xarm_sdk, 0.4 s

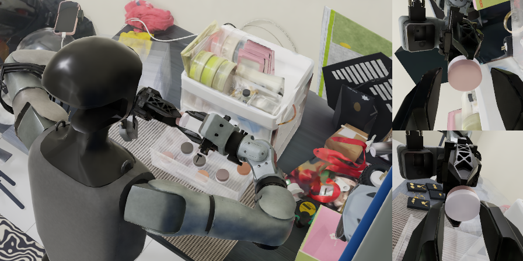R 239 -3 233, -9 99 -7, 91 11 40, 29. L 235 14 231, 11 -99 -1, 29 4 -95, 43. Camera -275 -425 1093, 47 37 -80, 61 -79 0
right.set_servo_cartesian([239.3, -3.5, 232.8, 99.7, -66.1, 176.4])
right.set_gripper_position(299)
left.set_servo_cartesian([235.4, 13.7, 231.3, -90.7, 17.3, -173.7])
left.set_gripper_position(452)

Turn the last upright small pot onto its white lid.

right.set_servo_cartesian([239.6, -3.8, 231.9, 100.2, -66.3, 175.8])
right.set_gripper_position(191)
left.set_servo_cartesian([235.0, 13.2, 232.8, -90.1, 17.3, -173.7])
left.set_gripper_position(190)
